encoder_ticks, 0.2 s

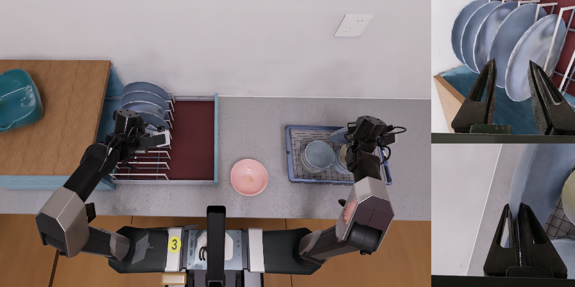R joints -20 91 -66 8 -11 61, 382 -488 250, 66 -45 -61, -75 -27 -61, 3. L joints -21 89 -84 39 10 71, 356 227 281, 65 -12 -75, -76 -7 -65, 29. Camera 5 -1 1025, 38 0 -92, 1 -100 1
1818,3088,1302,2136,1927,2747,3,1805,3060,1089,2489,2165,2853,29

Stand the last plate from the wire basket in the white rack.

1814,3087,1165,2268,1939,2749,0,1689,3088,1007,2488,2182,2744,30
